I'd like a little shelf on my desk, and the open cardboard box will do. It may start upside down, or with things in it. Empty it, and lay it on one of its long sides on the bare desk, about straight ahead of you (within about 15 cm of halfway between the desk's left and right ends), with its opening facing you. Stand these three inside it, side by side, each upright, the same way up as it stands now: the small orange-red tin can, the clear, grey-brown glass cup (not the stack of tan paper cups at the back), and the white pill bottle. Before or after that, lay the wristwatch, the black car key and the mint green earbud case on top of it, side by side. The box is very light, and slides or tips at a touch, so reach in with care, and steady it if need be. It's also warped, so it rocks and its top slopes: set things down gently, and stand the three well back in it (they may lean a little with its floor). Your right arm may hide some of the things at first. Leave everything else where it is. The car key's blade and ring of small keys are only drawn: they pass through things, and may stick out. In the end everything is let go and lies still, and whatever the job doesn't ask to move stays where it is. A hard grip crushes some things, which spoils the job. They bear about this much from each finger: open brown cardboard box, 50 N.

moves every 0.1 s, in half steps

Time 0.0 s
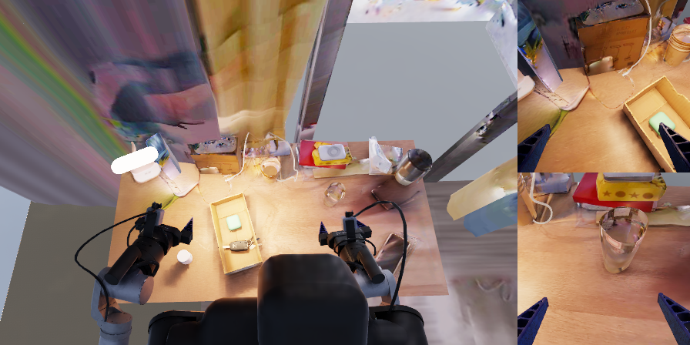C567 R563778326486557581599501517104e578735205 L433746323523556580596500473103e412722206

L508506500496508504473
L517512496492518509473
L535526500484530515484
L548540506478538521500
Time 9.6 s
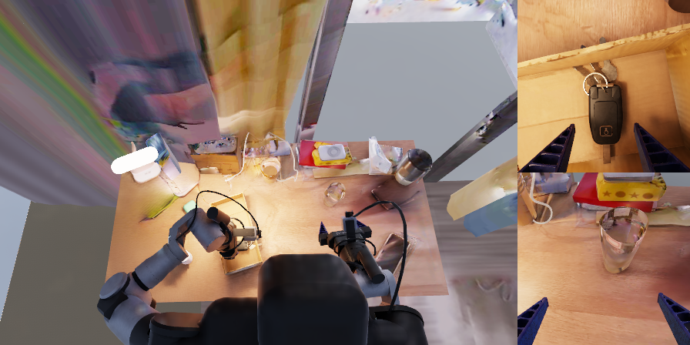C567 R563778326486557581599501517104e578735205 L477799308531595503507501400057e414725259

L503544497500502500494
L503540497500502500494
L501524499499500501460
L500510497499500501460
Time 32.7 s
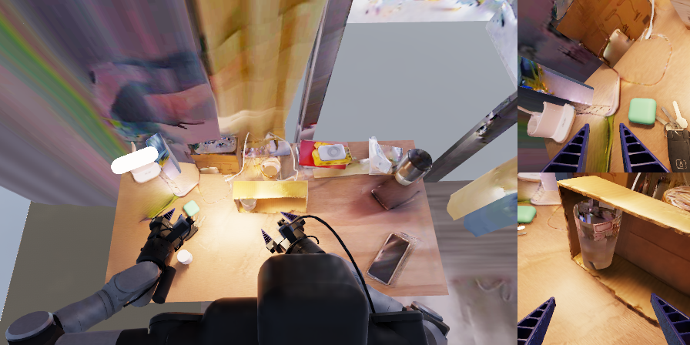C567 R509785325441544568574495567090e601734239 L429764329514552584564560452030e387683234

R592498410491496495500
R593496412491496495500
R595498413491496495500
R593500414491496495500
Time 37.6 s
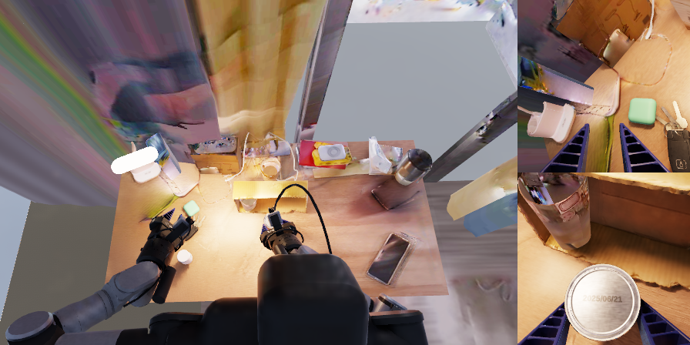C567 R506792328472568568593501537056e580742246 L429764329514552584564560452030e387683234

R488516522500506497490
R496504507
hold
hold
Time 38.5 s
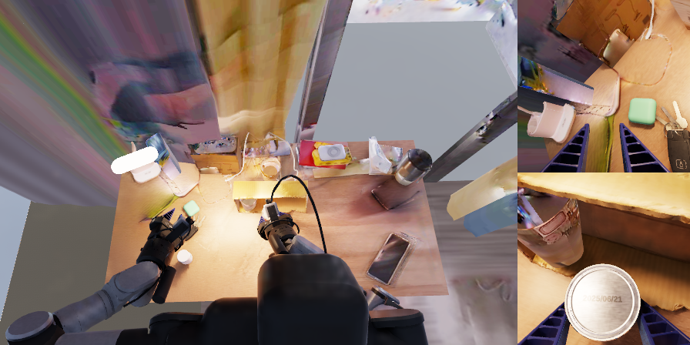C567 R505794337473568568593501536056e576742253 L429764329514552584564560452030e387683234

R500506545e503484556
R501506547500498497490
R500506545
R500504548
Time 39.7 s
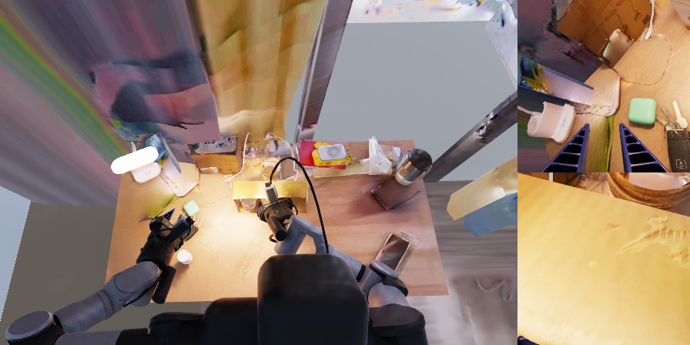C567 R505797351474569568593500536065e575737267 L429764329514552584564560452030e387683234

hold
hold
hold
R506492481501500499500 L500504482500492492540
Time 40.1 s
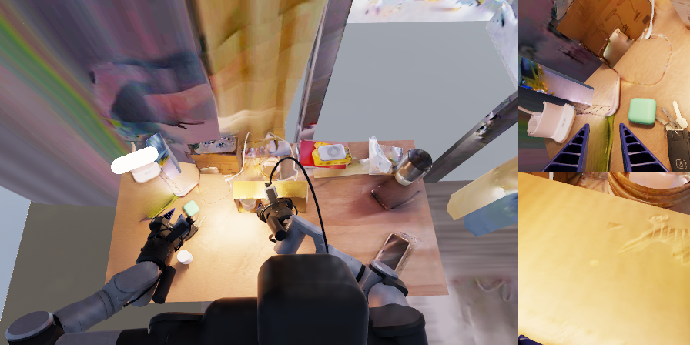C567 R505796350474569568593500536065e576737267 L429765329513552584565560453037e387683233

R514486464 L499510462501486484540
R521482446 L502526429499478475534
R525478439 L502536408498472466515
R523476435 L503548392497468462505
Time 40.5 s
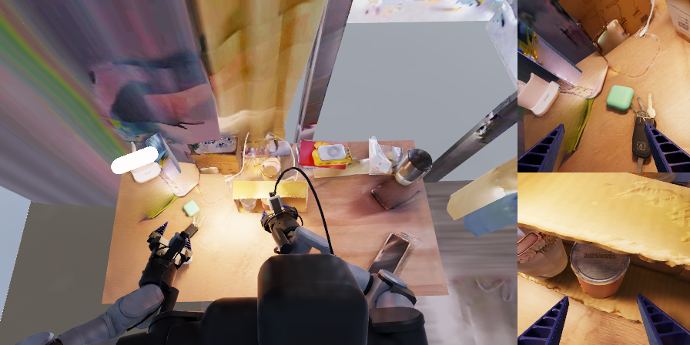C567 R510793339474569568593499536065e582738261 L430770314509549586583544466077e390688221

R524474438 L500554390497466462500
R542472460497502500500 L500560392497466462500e552540383
R558472480494504500500 L499562394497466462500e562536386
R593464495491506498500 L494560408497466465500
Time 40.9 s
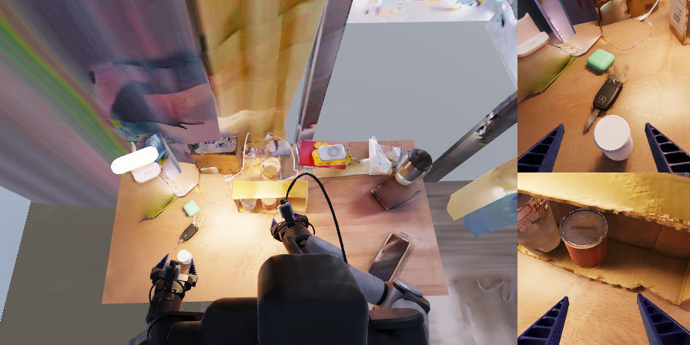C567 R520787332475571566594500535065e592736256 L430781293502548588598517488078e399695200

R613458497489508498500 L496560421495470466500
R626452503490508496500 L500546452496478475500
R626454503490508496500 L499536475496486483500
R629454506490508496500e577444480 L500514494500492492500
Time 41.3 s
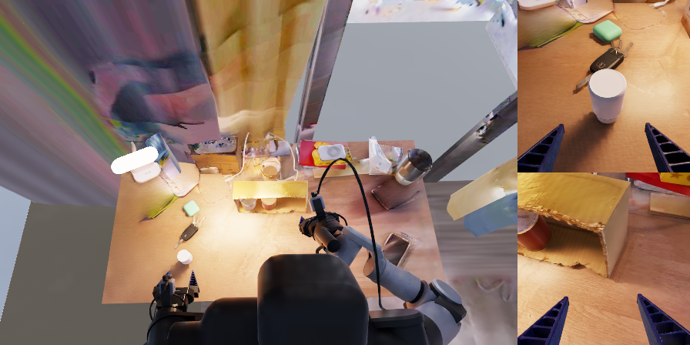C567 R544779331480578560595501530065e610726254 L430789285498550587600500502078e405699194

R628456507491508495500e572440476 L500506497
R631456507491510495500
R629456506490508496500
R628458507490508496500
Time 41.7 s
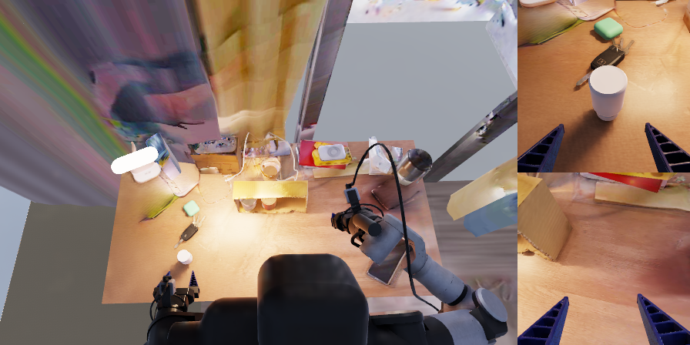C567 R570771331485583553597501526065e624711250 L430790284497550586600500503078e405700194

R627462509491510495500
R598470508491510495500e527450484
R573478506493508496500e514470491
R536488502
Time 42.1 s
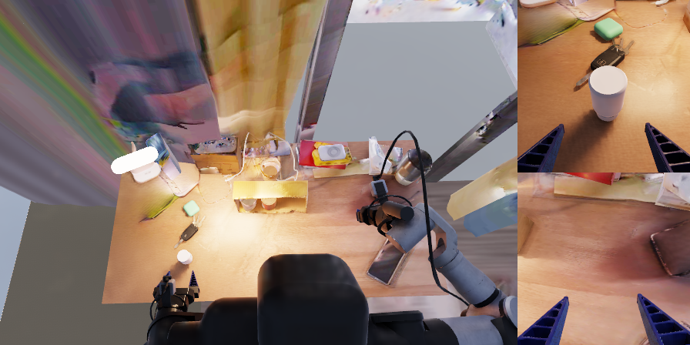C567 R587766332489586549598500521065e630701247 L430789285497550586600500503078e405700194

R514496502
hold
hold
L500504508500510500500
L501508520500518500500
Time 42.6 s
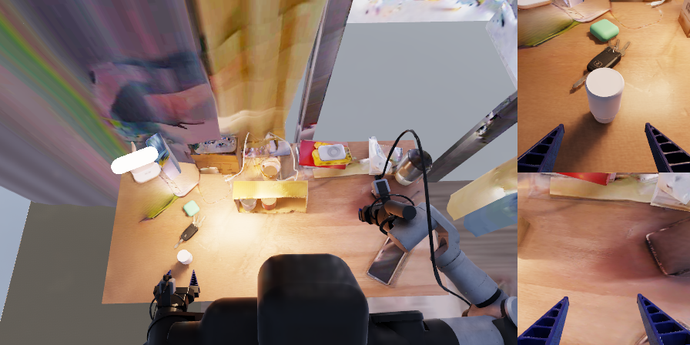C567 R588765333490587549598500520065e630700247 L431790286502550587600500499078e404700195

L499516528500516500500
L499520534500510500500
L500522535
L500522535
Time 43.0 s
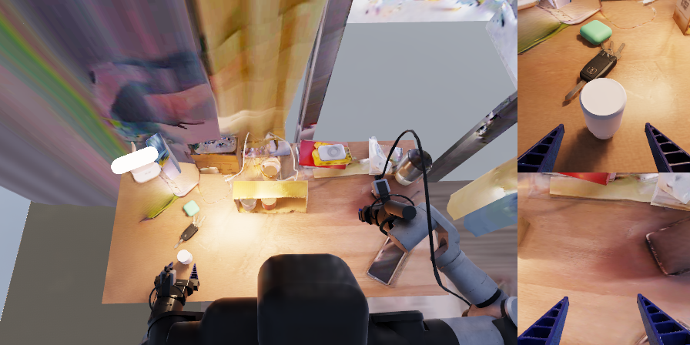C567 R588765333490587549598500520065e630700247 L431794293507550586600500492078e402703200

L502520534500500500481
L502520531501500501481
L501514517499500501460
L499506504499500501460
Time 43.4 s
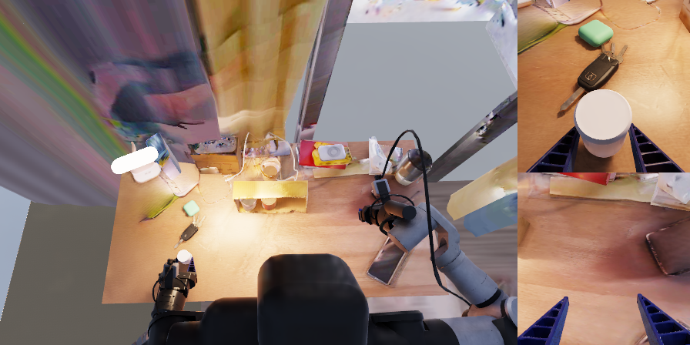C567 R588765333490587549598500520065e630700247 L431797298506550586600500493044e403708202

L500500500500502500460
L500500500500502500460
L497482500500500500460
L497462500500500500460
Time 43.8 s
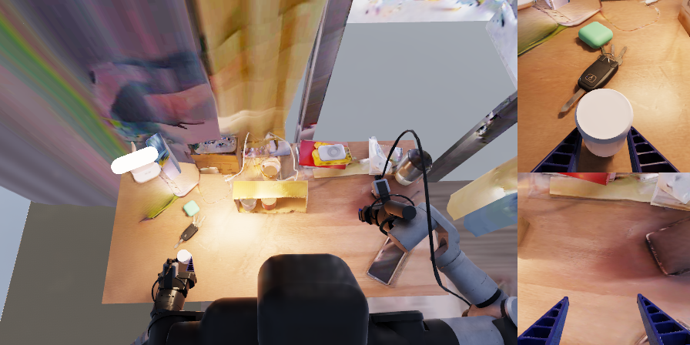C567 R588765333490587549598500520065e630700247 L431794298507550586600500492041e402706202

L500454500
L501456501
L501474501
L501490501
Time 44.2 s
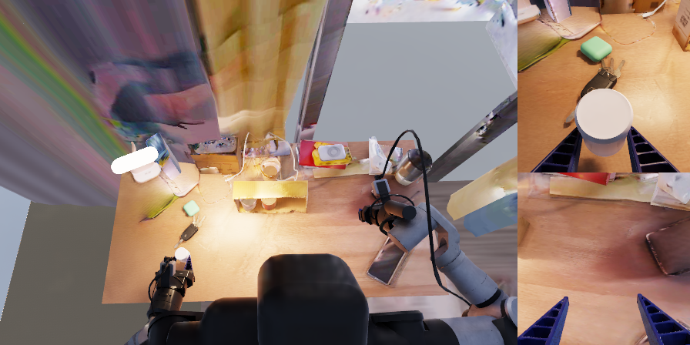C567 R588765333490587549598500520065e630700247 L431788298507550586600500492041e400701202

hold
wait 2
L522490506497502500490
L546482515496504502490
L587476529496508499490
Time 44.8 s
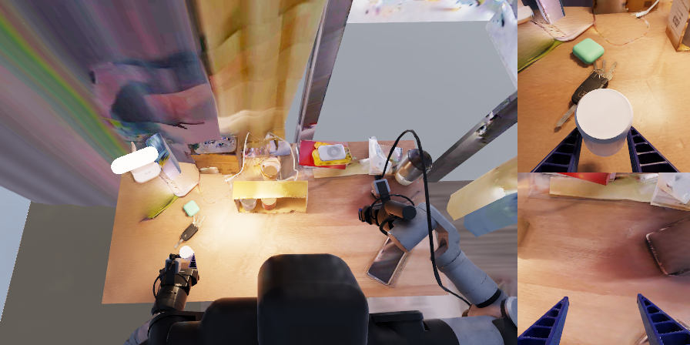C567 R588765333490587549598500520065e630700247 L437786300507552585600501490041e400703205

L611478538496508496490
L627480544496510496490
L633486544496510496490
L634490545497510495490e552594550
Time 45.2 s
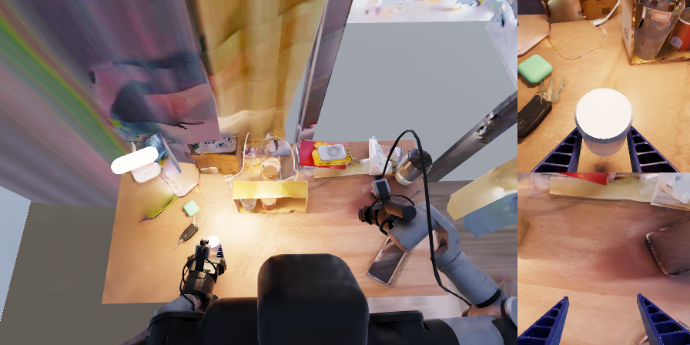C567 R588765333490587549598500520065e630700247 L462784308513556582599500484041e404717215

L631494545496510496490e568596550
L626496546497508497490
L626500546497508497490
L627506544494508497490
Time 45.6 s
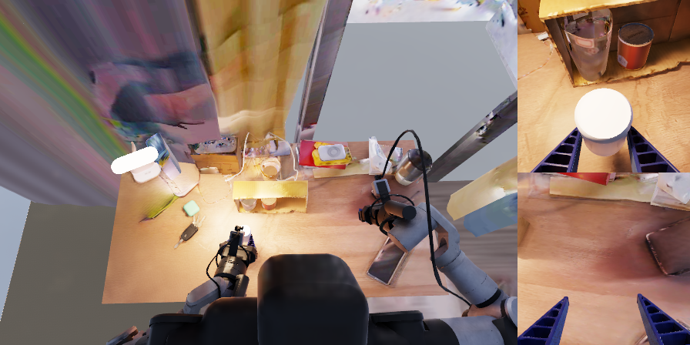C567 R588765333490587549598500520065e630700247 L488784317519559579598497478041e420734227

L626506546496508499490
L624510544496510499490
L624514544494510500490
L614516546494508500490e600522563
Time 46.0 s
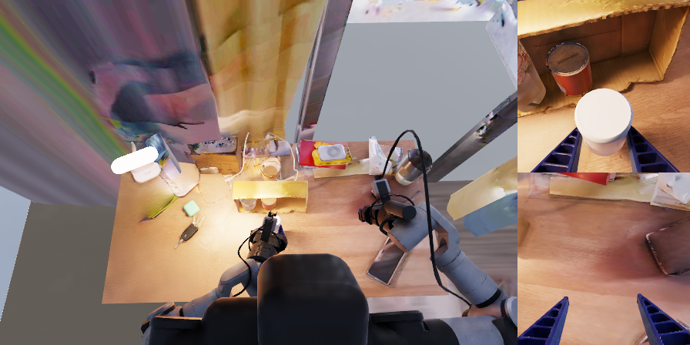C567 R588765333490587549598500520065e630700247 L513786326524562575596496472041e439743242

L610520545496508499490e592508562
L580522537496506499490
L554520527497506500490
L523514516
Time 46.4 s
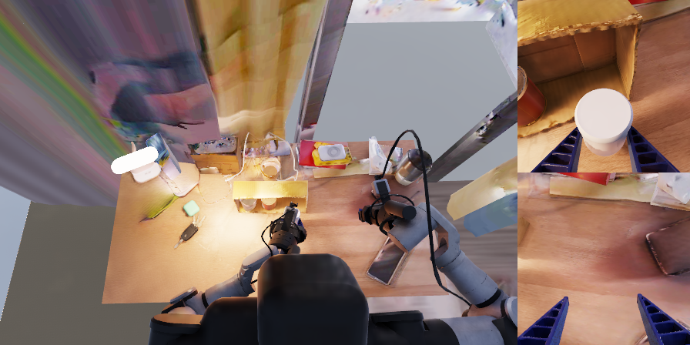C567 R588765333490587549598500520065e630700247 L528790332528563572595494468041e451743251

L506504505e501496517
Le495496512
hold
hold
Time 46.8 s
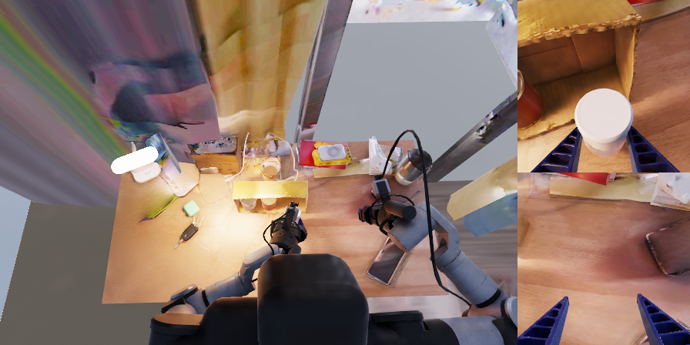C567 R588765333490587549598500520065e630700247 L528790332528564572595495468041e451743253

hold
L504500517
L503502532
L499504543
L498506544e496482550
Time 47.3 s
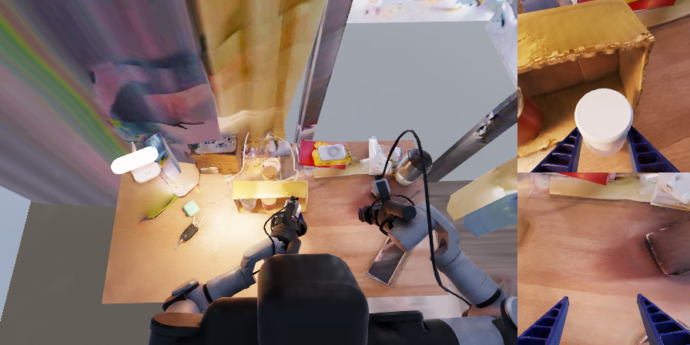C567 R588765333490587549598500520065e630700247 L529791338528564572595494468041e452741257

L500508545e495478557
L498508547500502503490
L498510541
L497508543
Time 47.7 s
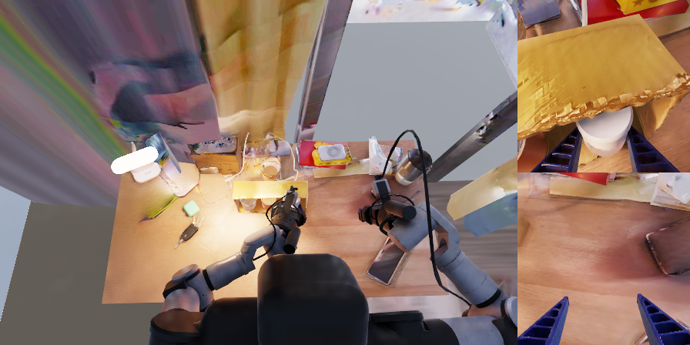C567 R588765333490587549598500520065e630700247 L529793347528564571594494468041e453738266

L499508534
L499508528e499482531
L499506516e494484527
L496502507
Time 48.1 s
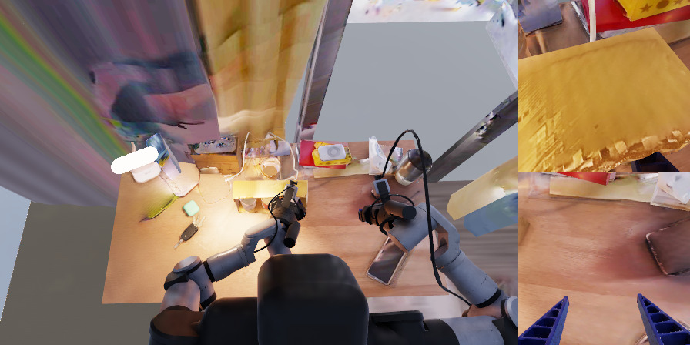C567 R588765333490587549598500520065e630700247 L529794351528564571595494468041e453735270

L500502500500502500514
L500502500500500500510
L499502501500500500508
Le495492512
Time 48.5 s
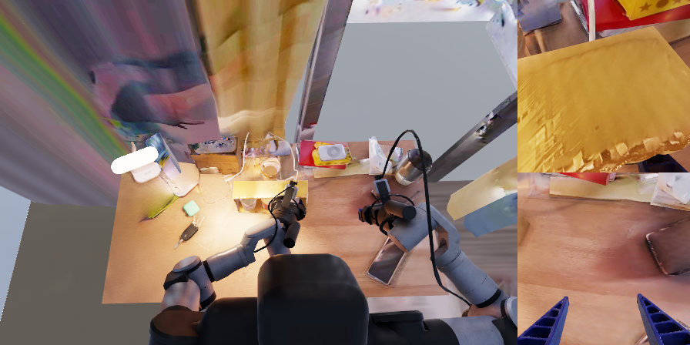C567 R588765333490587549598500520065e630700247 L529794351529564571594494468051e452735270

L495496488e483494507
L487490475
L485484460
L482484451
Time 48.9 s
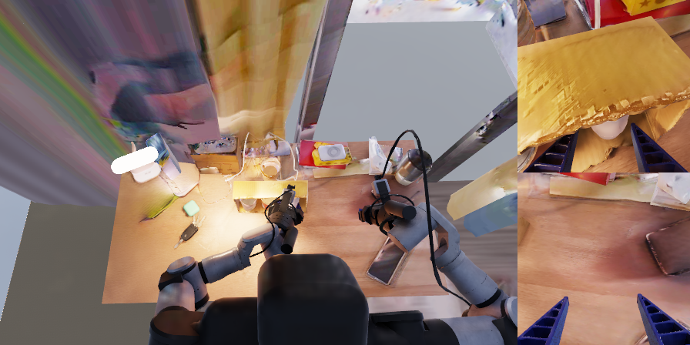C567 R588765333490587549598500520065e630700247 L526792346528564571594495468051e448735269

L483482447
L484482446
L488486457
L491490468
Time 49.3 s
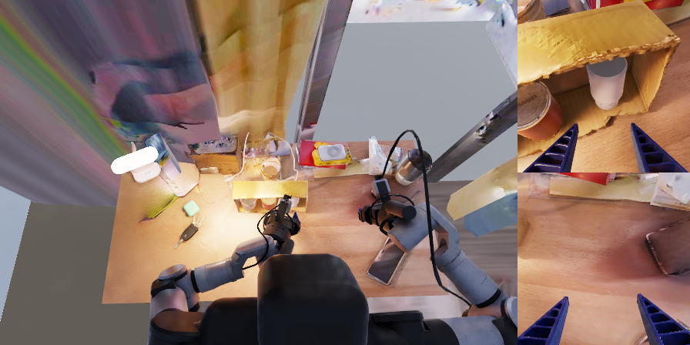C567 R588765333490587549598500520065e630700247 L522788337528564571594494467051e443737265

L495496485
L498500493
hold
hold
hold
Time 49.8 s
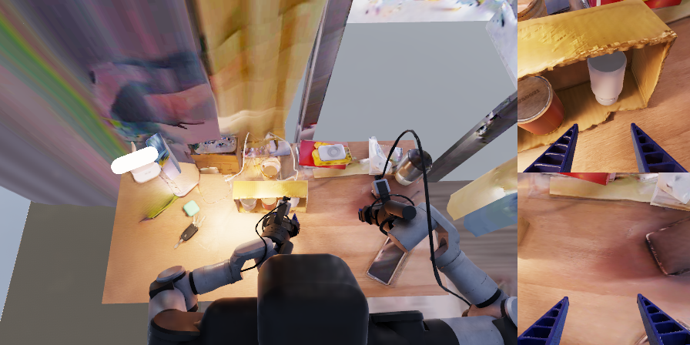C567 R588765333490587549598500520065e630700247 L522788336529564571594494467051e441737264

hold
hold
hold
hold
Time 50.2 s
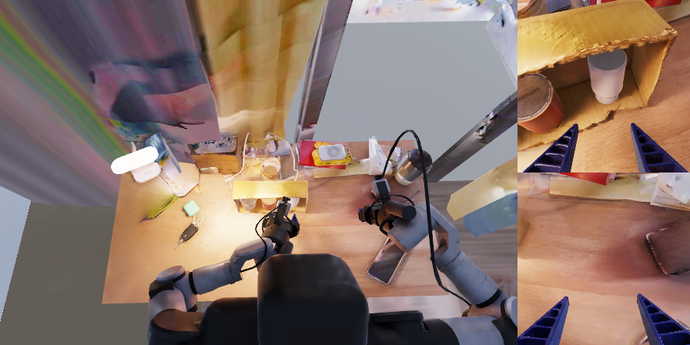C567 R588765333490587549598500520065e630700247 L522788336529564571594494468051e440736264

L498486490500510503523
L495474479500520506523
L490464464498536509513
L486460450496548510500
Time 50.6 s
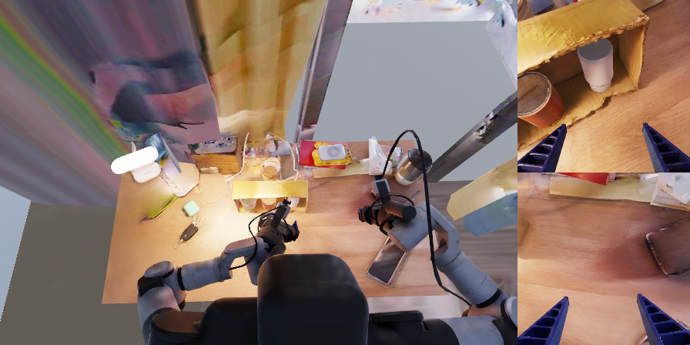C567 R588765333490587549598500520065e630700247 L520784329538568563587498450073e432731267

L483462447499552510500
L484468440498556511500
L481478440496556513500
L481480443499554513500e446432521
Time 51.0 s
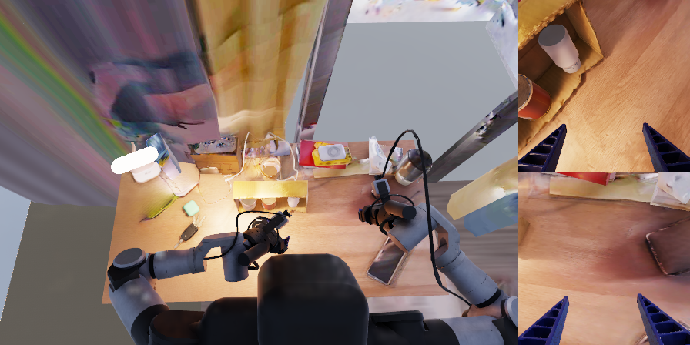C567 R588765333490587549598500520065e630700247 L516779317553573542560503420073e417717273

L480490442499554513500e457436518
L481494440498554511500
L479500443496554513500
L479506443496554513500
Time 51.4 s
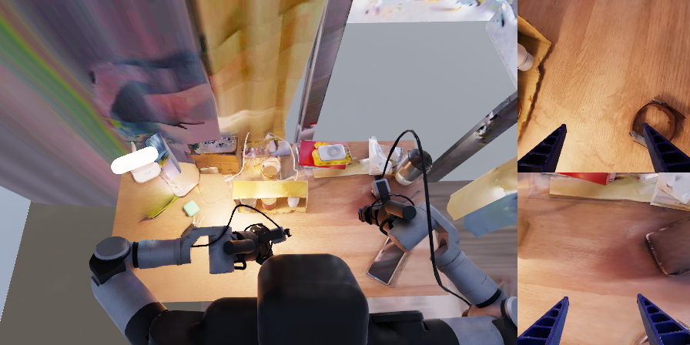C567 R588765333490587549598500520065e630700247 L512778303558579517522504403073e411704278

L477516447496552513500
L479522449496552513500
L482534454499550513500e518490522
L485544460499548513500e526508518
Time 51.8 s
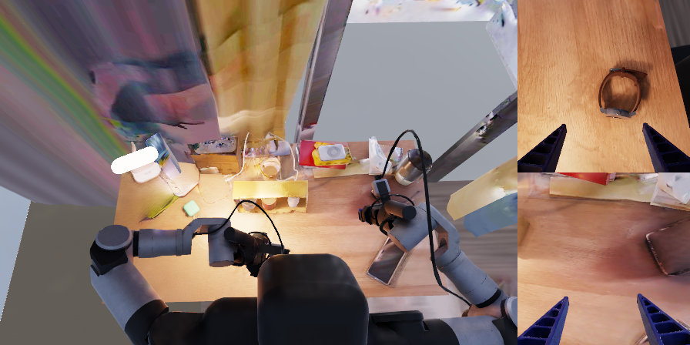C567 R588765333490587549598500520065e630700247 L507784292553585493483503402073e413698284

L493544469496534510500
L496540486497522506500
L497524495500510503500
L499508501
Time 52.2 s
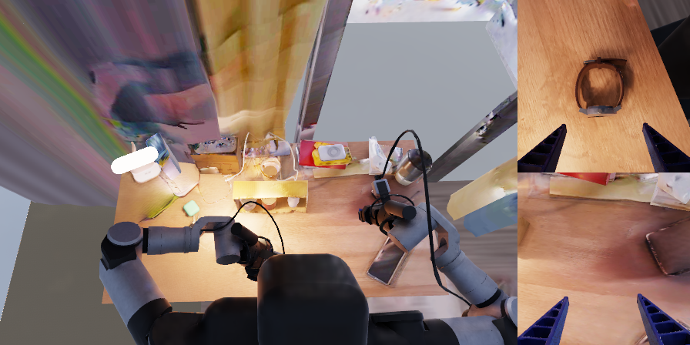C567 R588765333490587549598500520065e630700247 L506790288548587485469501405073e417700286

hold
hold
hold
L508520500497498500496
L517540502
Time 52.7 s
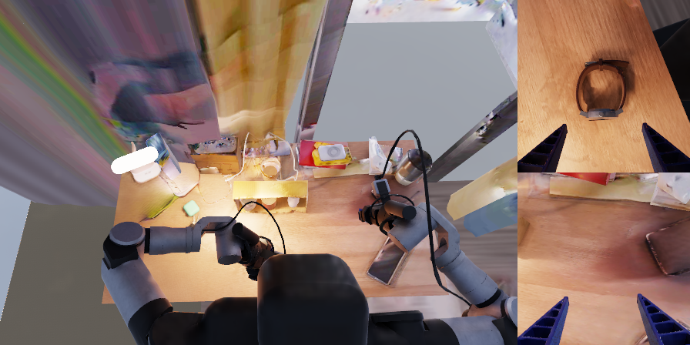C567 R588765333490587549598500520065e630700247 L508792288548587485470500405071e418702286

L514550499
L513550498
L511548497500498500484
L510544498500498500484
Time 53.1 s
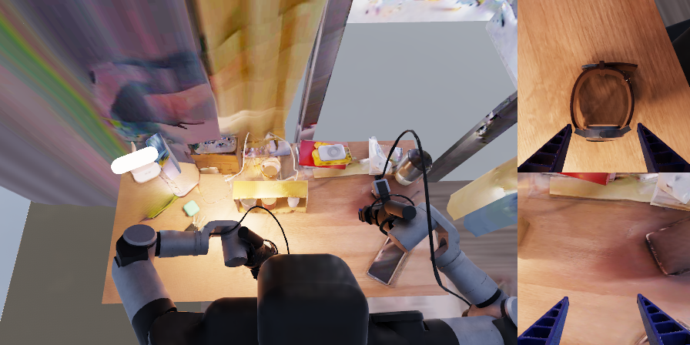C567 R588765333490587549598500520065e630700247 L511802288548586485471500404059e422708286

L504528498500498500460
L501510499500500500460
L499502501500500500460
L500502500500500500464
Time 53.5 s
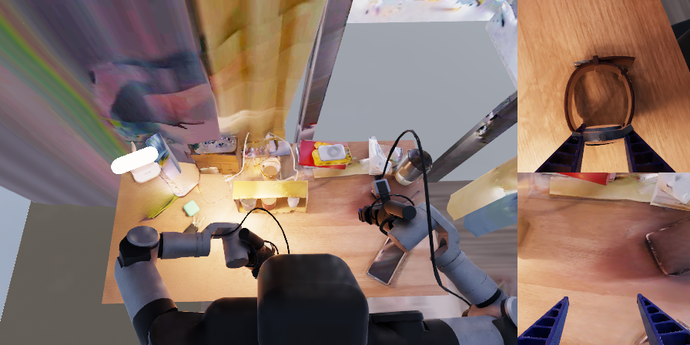C567 R588765333490587549598500520065e630700247 L511804288548586485471500404036e423709285

L500482500500500500465
L500462500500500500465
L502452504
L503456503e489488501
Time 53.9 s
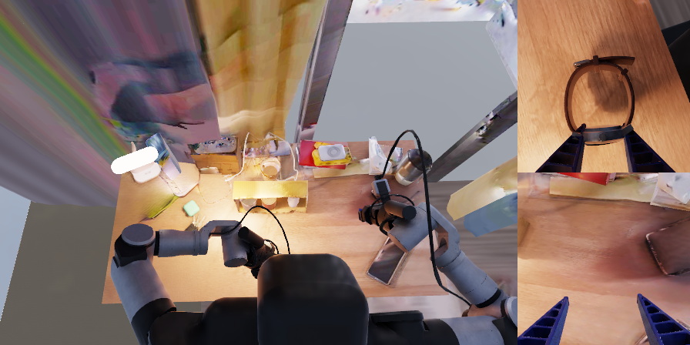C567 R588765333490587549598500520065e630700247 L511798288548587485471500404036e421706286

L501474501e493498496
L503490500
hold
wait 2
L500482503499498501490
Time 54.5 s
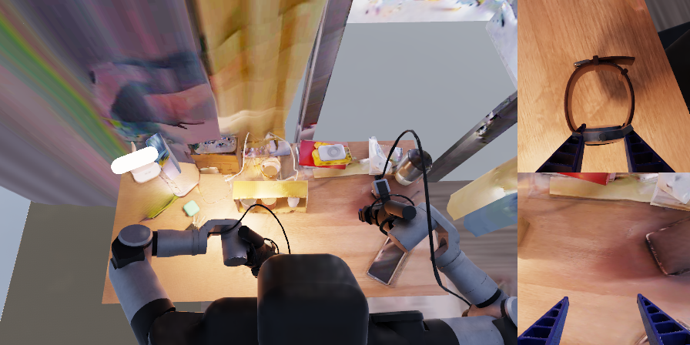C567 R588765333490587549598500520065e630700247 L511795288548587485471499404036e420705286

L500466508499496501490
L506434524499490501490
L506412529497486503490
L514398553496480502490
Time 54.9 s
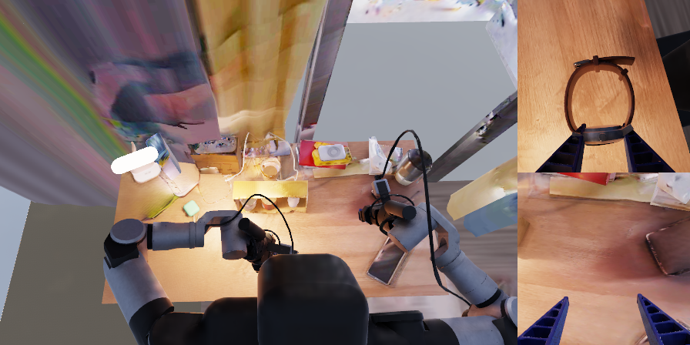C567 R588765333490587549598500520065e630700247 L511781292547587487480495402036e420699288

L515400570493474502490
L519414595495468503490e518472522
L520428607493464505490e530482524
L524446613489462503490
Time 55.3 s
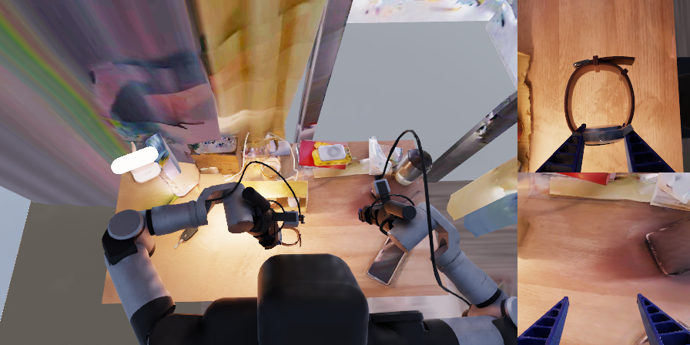C567 R588765333490587549598500520065e630700247 L515765310547588492504488401036e424692293

L524460623490460505490
L522476628490456505490
L522486628489456503490
L519502619488458505490
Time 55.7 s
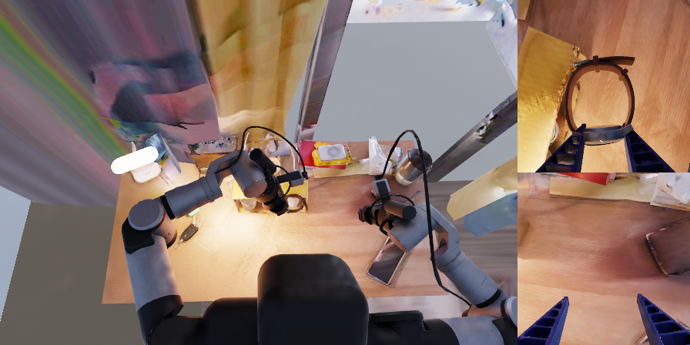C567 R588765333490587549598500520065e630700247 L520761335546589498534481408036e437690299

L517510615489458506490e595508520
L510518582492470503490e574514510
L503524548493480502490
L498532520497490503490
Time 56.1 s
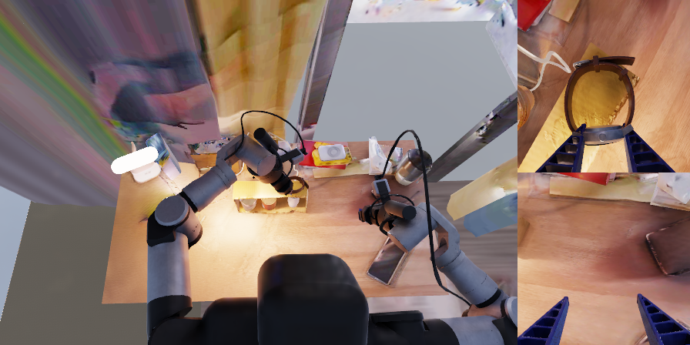C567 R588765333490587549598500520065e630700247 L522765349543590502551477417036e450692301

L502534507
L499530501
L499522501
L500512503500500500540
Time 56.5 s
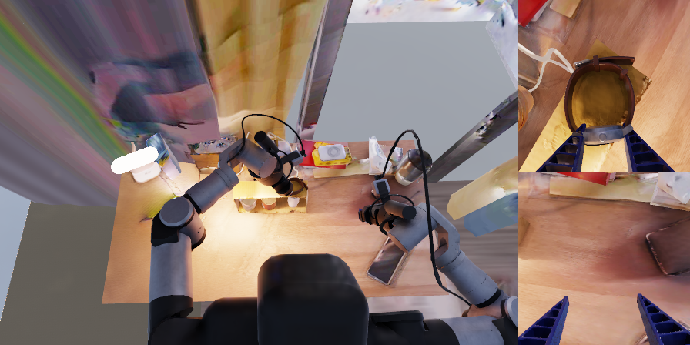C567 R588765333490587549598500520065e630700247 L522770350543590502551477417038e452695301

L500506500500502500540
L500502500500500500535
L500500500500500500515
hold
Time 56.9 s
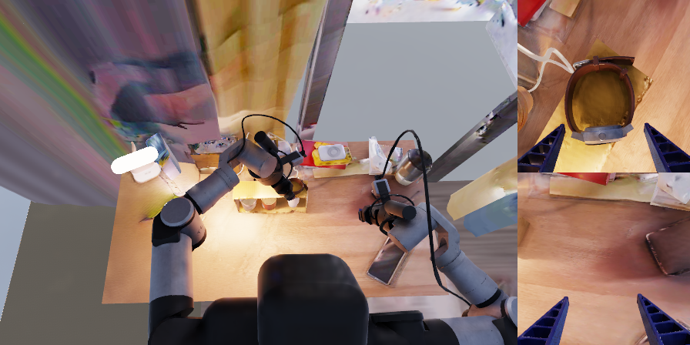C567 R588765333490587549598500520065e630700247 L522770350543590502551477417076e452695301

hold
hold
L497482500
L493462499500500497500
L489442501
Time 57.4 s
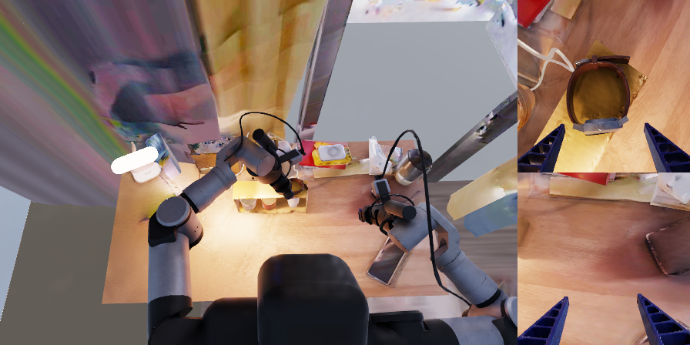C567 R588765333490587549598500520065e630700247 L521765349544590502551477417076e450693301

L486436501
L487432499
L484432499
L472462499501500501514
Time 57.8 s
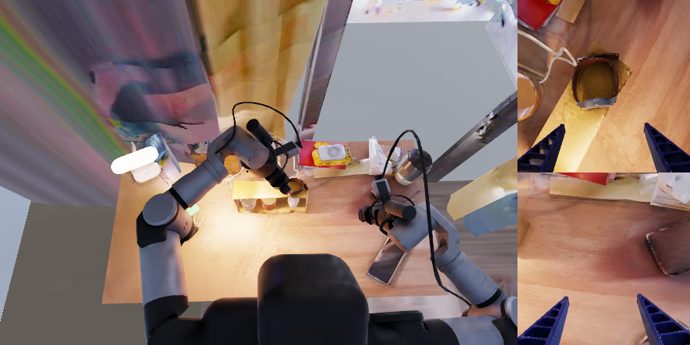C567 R588765333490587549598500520065e630700247 L517753349544590502551477417079e444687301

L459490498503498503514
L426520493503496505508
L403534491505496507500
L387546488506496508500e417528463
